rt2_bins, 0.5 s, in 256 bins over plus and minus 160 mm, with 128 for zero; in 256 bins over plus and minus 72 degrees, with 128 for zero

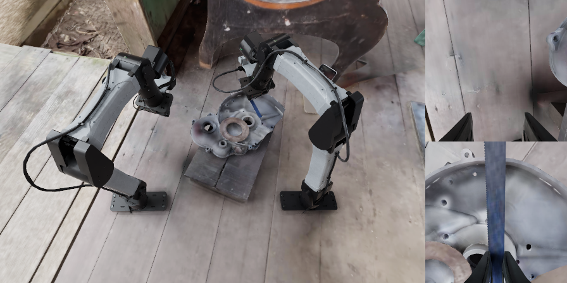R 328 -100 212, 16 10 -98, 37 -93 -3, 12. L 256 213 222, 18 -6 -98, -33 -94 0, 41. Camera -198 40 850, 47 0 -88, 0 -100 0

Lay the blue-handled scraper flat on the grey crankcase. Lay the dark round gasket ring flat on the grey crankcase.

0 132 140 126 128 128 129 235 128 128 128 128 128 128 145
